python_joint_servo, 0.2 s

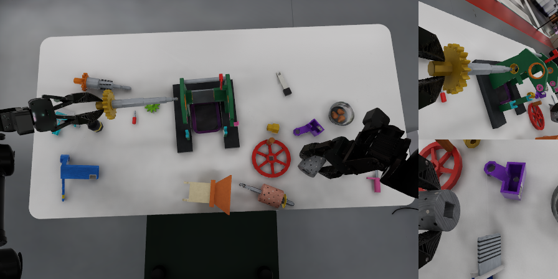R joints -47 -73 71 -99 -165 27 -58, 342 -295 47, -6 28 -96, -65 -74 -18, 55. L joints -32 43 -19 -49 9 -40 -76, 514 298 123, 29 -80 -52, -91 -5 -42, 22. Camera 284 -8 867, 17 1 -99, -3 -100 -1
right.servo_j([-0.829, -1.274, 1.234, -1.731, -2.882, 0.471, -1.020])
right.gripper.move(0.055)
left.servo_j([-0.560, 0.753, -0.332, -0.850, 0.152, -0.698, -1.318])
left.gripper.move(0.022)

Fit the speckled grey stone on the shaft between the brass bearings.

right.servo_j([-0.849, -1.401, 1.190, -1.904, -2.934, 0.401, -1.003])
right.gripper.move(0.042)
left.gripper.move(0.008)
